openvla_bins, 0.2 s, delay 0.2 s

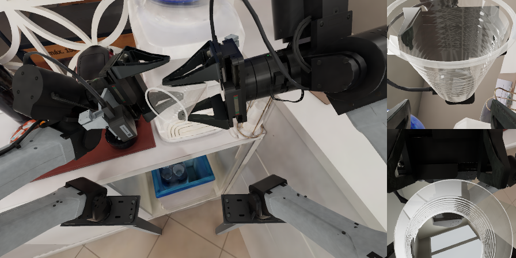R -20 -46 257, -97 22 14, 25 66 71, 62. L -41 -81 294, 97 -12 -23, 25 64 72, 69. Camera 571, 0 -55 -83

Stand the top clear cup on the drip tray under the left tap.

125 128 128 128 128 128 158 129 128 129 127 128 130 182
